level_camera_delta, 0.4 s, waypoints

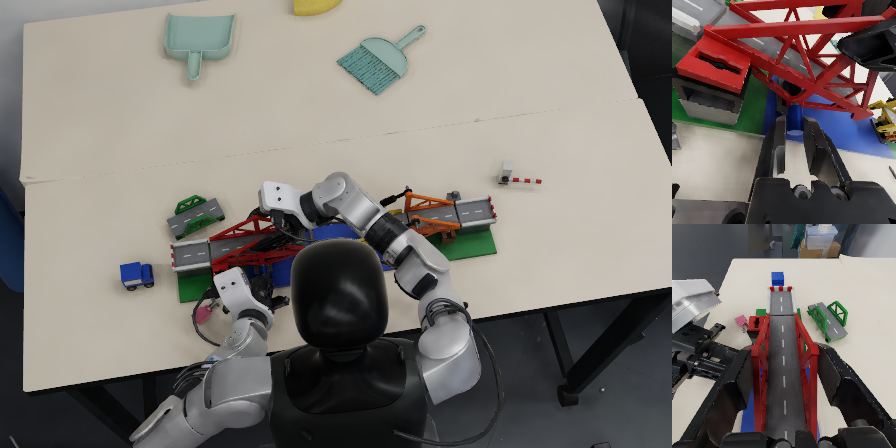R -137 1232 665, -85 51 -14, -16 1 99, 52. L -127 1298 618, 9 43 90, 87 -48 14, 16. Camera 1332, 0 87 49, 100 0 0

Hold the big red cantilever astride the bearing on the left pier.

R500500500500500500486 L498499508500500500485
